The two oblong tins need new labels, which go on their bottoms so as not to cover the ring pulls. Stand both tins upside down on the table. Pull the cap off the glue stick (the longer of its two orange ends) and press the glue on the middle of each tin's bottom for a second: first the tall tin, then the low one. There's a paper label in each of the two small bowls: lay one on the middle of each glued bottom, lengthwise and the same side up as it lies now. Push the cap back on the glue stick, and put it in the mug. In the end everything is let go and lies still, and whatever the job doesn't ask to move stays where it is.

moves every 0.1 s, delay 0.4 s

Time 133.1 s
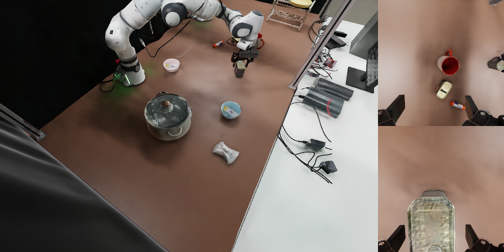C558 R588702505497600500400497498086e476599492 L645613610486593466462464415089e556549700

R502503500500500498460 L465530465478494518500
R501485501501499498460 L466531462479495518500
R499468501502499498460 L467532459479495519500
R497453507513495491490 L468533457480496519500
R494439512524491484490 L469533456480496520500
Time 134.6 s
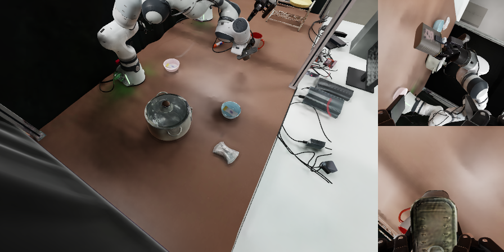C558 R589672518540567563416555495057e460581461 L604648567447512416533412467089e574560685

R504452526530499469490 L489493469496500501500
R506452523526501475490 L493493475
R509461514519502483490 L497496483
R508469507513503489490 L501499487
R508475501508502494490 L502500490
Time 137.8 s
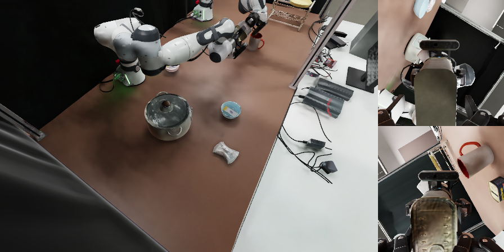C558 R584650534555502584459588525057e452618427 L587651537444496417542412476089e581572670

L500501499501500500460
L499500499500501500460
L499500499500501500460
R500500501500500501531 L498501500500501500460
R500500501500500501531 L497501500500501500460
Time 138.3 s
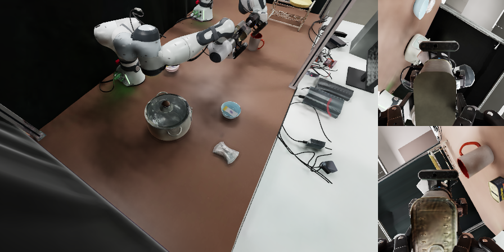C558 R584650534555502584459588525057e452618427 L587651537444496417542412476063e581573669

R500500501500500501531 L497501500500501500460
R500503500499500501523e501493502 L498498500
R493504488499500501514e491490495 L509497515502501499490
R486505476499500501505 L520497529503501497490
R476506461 L523510526516500490490
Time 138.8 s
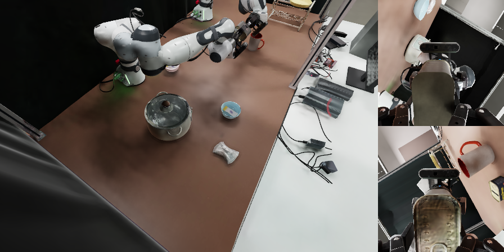C558 R584649534555502584459588525075e452617427 L587653537444496417542413476053e582573669

R467505450 L521524521528500484490
R461503445 L511531507538500480490
R458505447 L500528493541499478490
R462508461499499503500 L493524482541498477490
R468509474498499503500 L491525477541497477490
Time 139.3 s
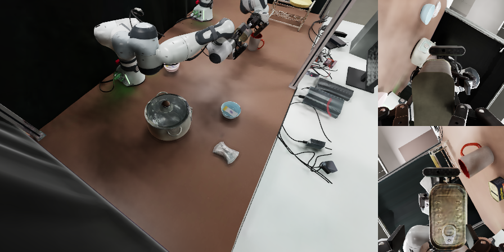C558 R582648527555501584460588525089e447614424 L593659541444511418535413465053e580572669

R477510490498498503500 L494528477540496477490
R484509500498498503500 L499531479540495476490
R489508505499498503500 L505536479540494476490
R491507505499498502500 L508541477540493475490
R493507503 L510544478538493475490
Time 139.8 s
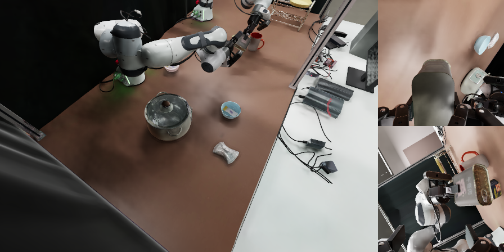C558 R572647510556500583461588526089e434610417 L590673536457567440509437423053e568570663

R494507502 L510546480538494476490
R495506502 L512546484530495480490
R496504501 L515545486523495484490
R497501500 L518541491514496490490
L519535497508497494490
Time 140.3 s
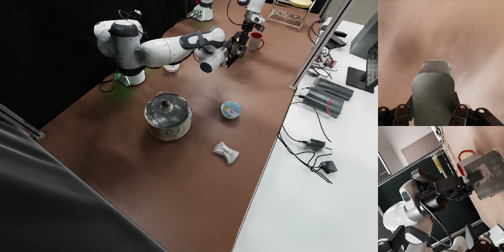C558 R570648511556502583459588526089e432608417 L587686530486597481499481402053e556581648

L519520502505497496490
L517507505504497497490
L514500507504498498490
L512500509504498499490
L511500509504498499490
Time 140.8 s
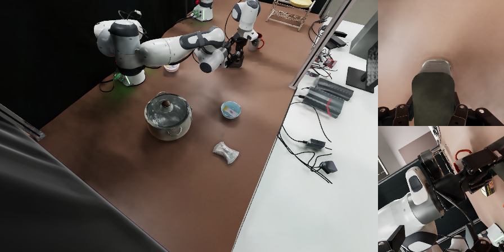C558 R569650511555503584458587525089e432608417 L587702525498600497499497400053e552599637

L511500509504498499490
L510501508503498499490
L507501506
L503501504
L500501502
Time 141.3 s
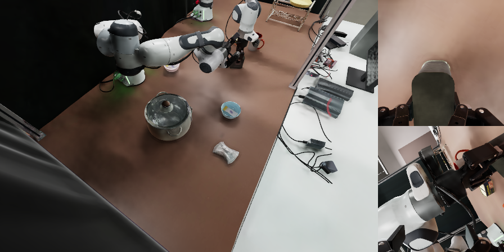C558 R569650511555503584458587525089e432608417 L589702525500600498500498400053e553602636

L499501501
L498501501
L498501501
L498501501
L498501501
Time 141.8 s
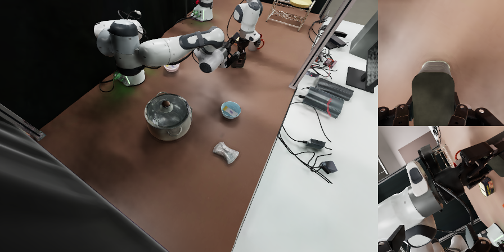C558 R569650511555503584458587525089e432608417 L591702526500600500502500400053e554602636

L498501501
L498501501
L498501501
L498501501
L498501501500500500536
L498501501500500500536
L498501501500500500536
L499501500500500500528
L500485500500500500520
L501470500500500500511
L502447511500505500500
L503429521500511500500
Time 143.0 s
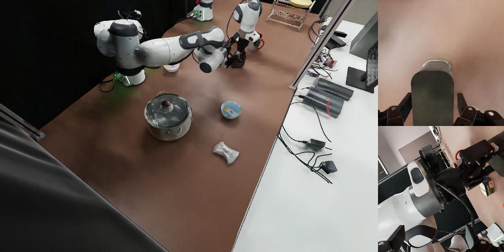C558 R569649511555503584458588525089e432608417 L590702526500600500501500400078e553601636

L504428547500521501500
L503436571501529502500
L502454593501535502500
L501468604500537503500
L498483611500538503500
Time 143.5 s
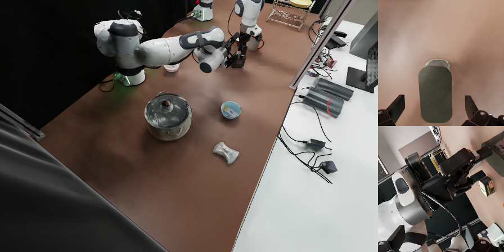C558 R569649511555503584458588525089e432608417 L592687528502600500493500400089e553592641

L495496618500539504500
L493508619500539503500
L494511614498539503500
L496518605497538502500
L497523598496538502500
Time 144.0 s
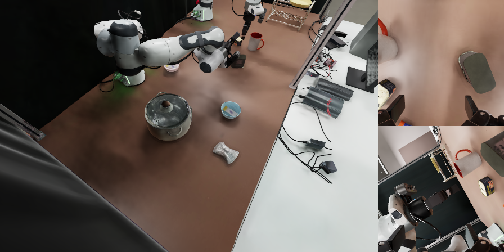C558 R569649511555503584458588525089e432608417 L597672558502600502451503413089e552567661

L497534574495530501500
L497544552495522501500
L497541528495513500500
L498536510496507500500
L500521499496504500500
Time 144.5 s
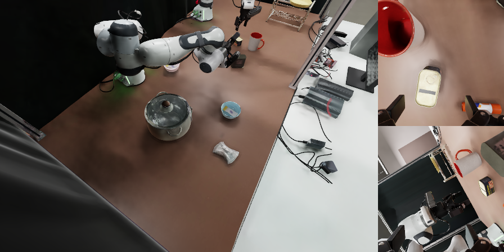C558 R569649511555503584458588525089e432608417 L598682596500600504418502443089e551554680

L503510493496502500500
L505502492496501500500
L506499492496500500500
L506498493496500501500
L506498493497500501500
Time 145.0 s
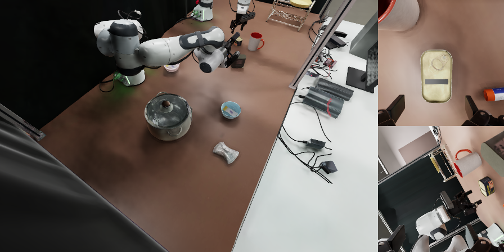C558 R569649511555503584458588525089e432608417 L596695605500600503412502453089e552553682

L504498495
L503499495
L501499496
L500500497
L500500498
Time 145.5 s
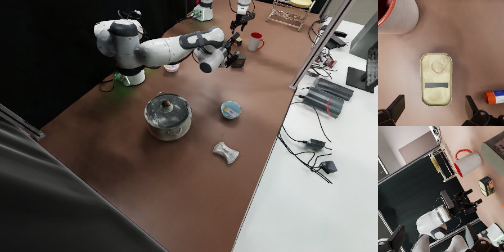C558 R569649511555503584458588525089e432608417 L598695604500600501412501453089e552553682

hold
hold
hold
hold
hold
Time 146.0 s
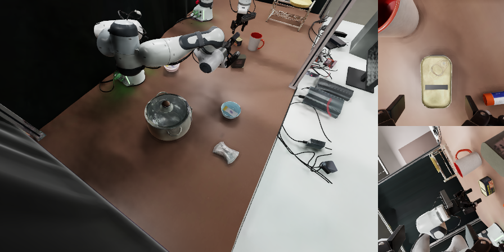C558 R569649511555502584458587525089e432608417 L598694603500600500412500453089e553553682

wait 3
L499516502
L498532504
L499542503
L499547503
L499535502
L499520501
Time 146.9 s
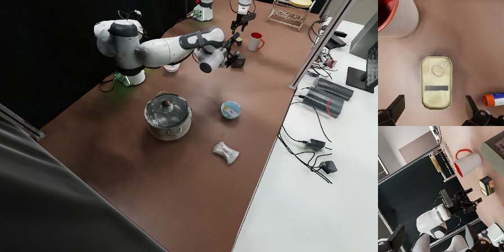C558 R569649511555502584458587525089e432608417 L598697603499600501412500452089e553554680

L500507499
L501498497
L501496497498500499460
L501497498498500499460
L499498500498501499460
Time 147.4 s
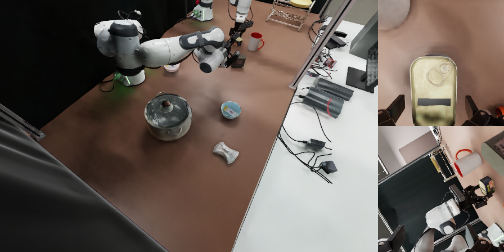C558 R569649511555502584458587525089e432608417 L597710604499600502412500452089e556559672

L498498501499501500460
L498499503500500500460
L498499503500500500460
L498483503500500500460
L498468503500500500460
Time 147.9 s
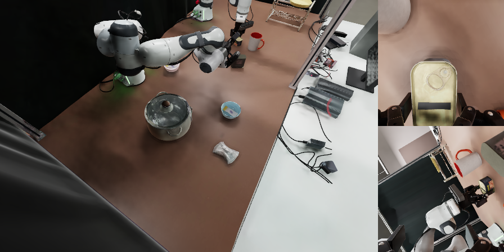C558 R569649511555502584458587525089e432608417 L598709603500600500412500453059e556559672

L494445492491499506460
L491426482482498511490
L485421470473498517490
L481424463468498521490
R500497503496499494500 L477433455465499523490
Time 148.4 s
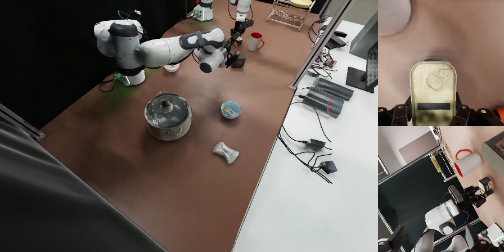C558 R569649511555502584458587525089e432608417 L598705602499600498412498453057e555557676

R499494505491499487500 L474441448464499524490
R499491507486498478500 L474446441464499524490
R498490509482498472500 L476448434463500524490
R497491512480497468500 L478449429462500525490
R496491513479497465500 L480451426462500525490
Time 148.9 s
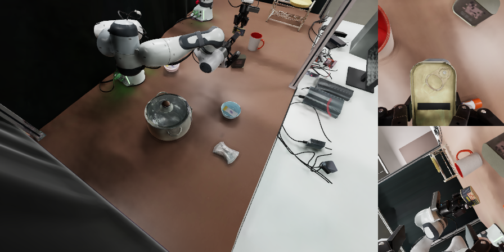C558 R569649511555503584462590522089e432609417 L592679587475587457421457457057e552551688

R497492513479497464500 L483456424462500526490
R497493513479497464500 L484460422463500526490
R501495517482497469500 L485464423465501525490
R504496521485498474500 L486467425467501523490
R508499525490498483500 L488473434476501517490
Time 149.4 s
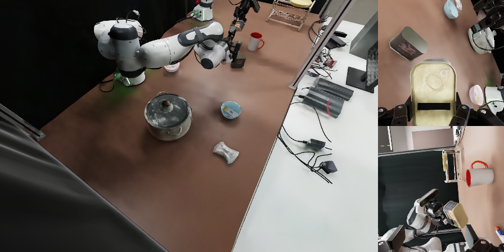C558 R570644514553504585501600495089e432612416 L580660566455545423442420486057e555553686

R510501527494499491500 L491479443483502512490
R509502520497499495500 L496485461490502507490
R507501512498500497500 L499488475494502505490
R505501505 L502492486497502503490
R503500500 L501494491498502503490
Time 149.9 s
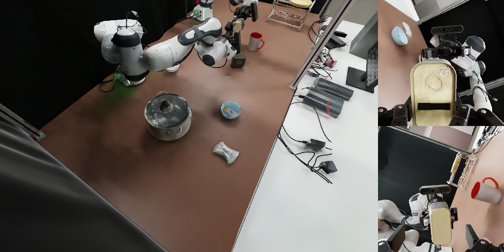C558 R571642520552503585529593478089e435616416 L573649543450503414464408518057e564560674

R502501500 L501495493498502503490
L500496494498502503490
L500497494499502503490
L501499496
L501500497
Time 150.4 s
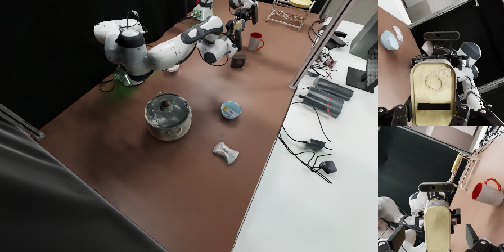C558 R573643523552504585531592477089e438618418 L573647538449499414466408521057e566563670

hold
hold
hold
L499500502
L499500502
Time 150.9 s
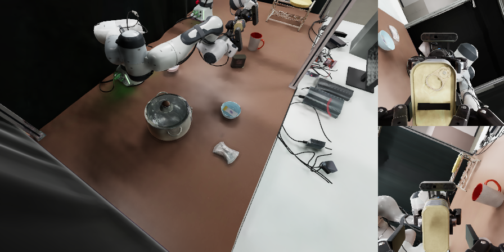C558 R573643523552503585532592477089e438618418 L573646536448496415469408523057e567564669

L498500502
L498500502
L498500502
L498500502
R507500512500499502500 L498500502
R515499525500498502500 L498500502
R519500533500498502500 L498499501
R522501536 L498499501
R517502525501500503500
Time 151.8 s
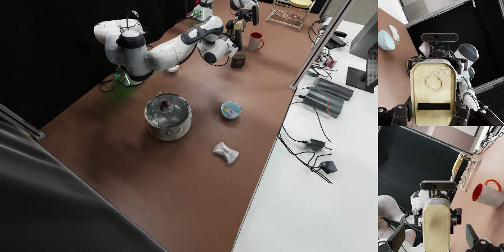C558 R573642523552503585532592477089e440618419 L573646536448496415469408523057e567565669

R511502512501500503500
R505502500502501503500
R502501494502501503500
R500501494502501503460
R499501495502500503460
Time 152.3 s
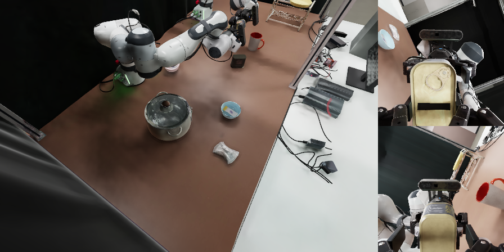C558 R579642535550504586533591476089e448618424 L573647536448496415469408523057e567564669

R498500497501500503460
R497500498501500502460
R497499500501499501460
R497500501500499501460
R497500500500499500460 L499499499500500499526
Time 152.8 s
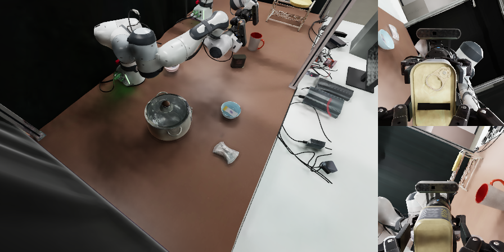C558 R580643534551504586531592477066e449619424 L573646536448496415469408523057e566564669

R497500500500499500460 L499499499499500499526
R497500500500499500460 L499499499499500499526
R497499501 L500500499500500499519
R489497485499499500490 L510504514500499499511
R480496470497499500490 L519507529
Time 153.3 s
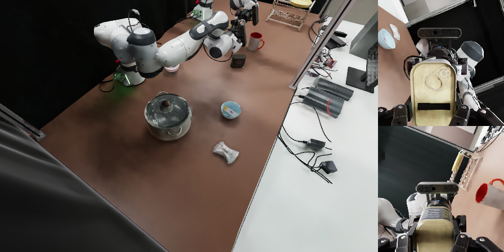C558 R580643534551504586530593477052e448619424 L573646537448497415469408523063e566564669

R472508457483498504490e464432493 L524513551501502488475
R467521449469497507490e460393511 L525517568501504476475
R468538455456496511490 L515522574500508465475
R471549463447494513490 L503524573500511459483
R477556472441492514490 L490531567500514456492
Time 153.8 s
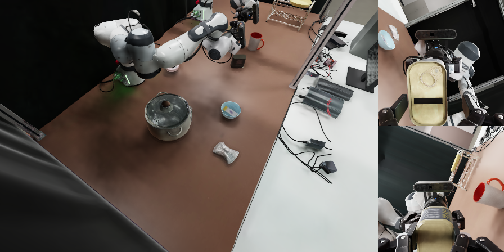C558 R577644527552505585530592476052e445613423 L575647541447499415466409523083e565562672

R484556473437490512490 L483537562500516454500
R493550472434489511490 L479542558499519455500
R501540471434487509490 L478546556499522456500
R508528473438486508490 L477550552499525457500
R510521480443486509490 L477552549499528458500
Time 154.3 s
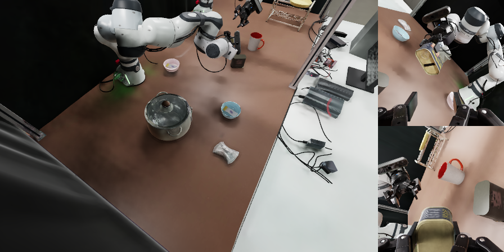C558 R564667516538548579517580443052e439587434 L579656567441526424431435532057e562555682

R508529489451485512490 L477556543499530460500
R505544494457485514490 L478559539499533462500
R507553498469488512490 L482564529500529469500
R510558501480491508490 L486569521500525475500
R512554504490494505490 L493563512500516484500
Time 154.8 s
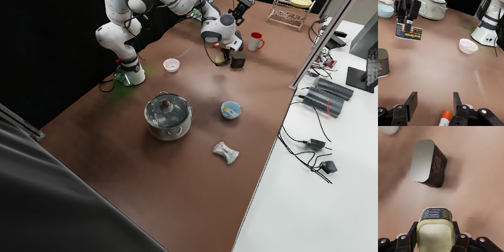C558 R560686506513595528521525405052e450568466 L571674587441557443421477558057e555551688

R511548505495495502490 L497558505501510491500
R511533507498496501490 L501541500501505496500
R510520511498495500490 L503526494500502498500
R511511514499495499490 L503515490
R509507516499495498490 L503509489
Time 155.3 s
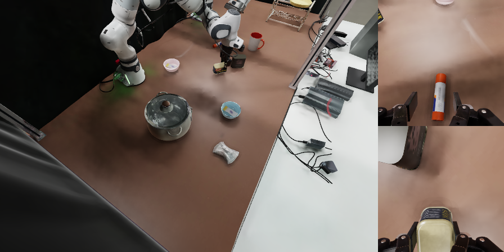C558 R559702503499600501526502403052e459572478 L565694597447574458437499578057e555552685

R507507516499495499490 L502508490
R506508516499495499490 L502508491
R505508514499496499490 L501508493
R504507509 L501507495
R503505503 L501505497
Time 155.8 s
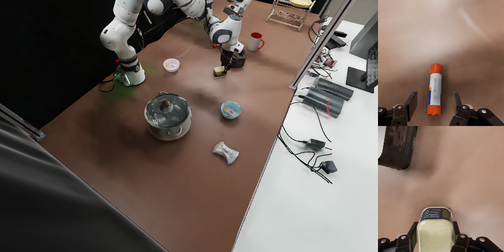C558 R560705502499600501527501404052e462576478 L566698597447574460439499579057e557555680

R503502499 L502502499
R501501498
R500501498 L501498501
L500497501
L499497501
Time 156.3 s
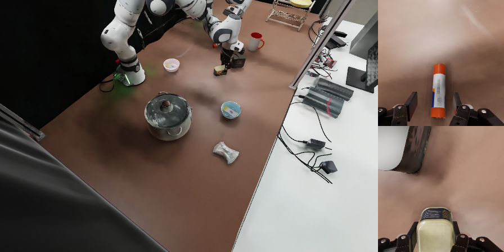C558 R562707506500600500530500405052e464577479 L565701595447575460439499579057e558556678

L499497501
L499497501
L499497501
L499497501
L499497501
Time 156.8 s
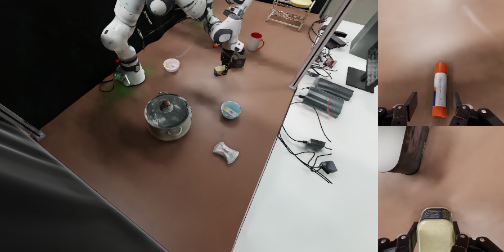C558 R562707506500600500530500405052e464578479 L566701595447574459439500579057e559556678

L499498501
L499498502
L499499502
R498501501 L499499502
R498501501 L498500502
R498501501 L498500502
R498501501 L499500502
R498501501
R498501501
R498501501
R498501501
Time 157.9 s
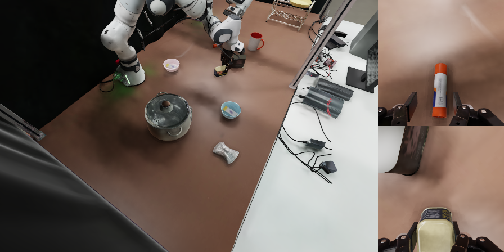C558 R562707505500600500530500405052e464578479 L566700595447575459439500579057e558556678

R498501501500500500537 L500513503
R498502501500500500537 L500526506
R498502501500500500537 L500535506
R499500500500500500528 L501542503
R501497500500500500519 L502535500
R502496500500500500510 L504526496
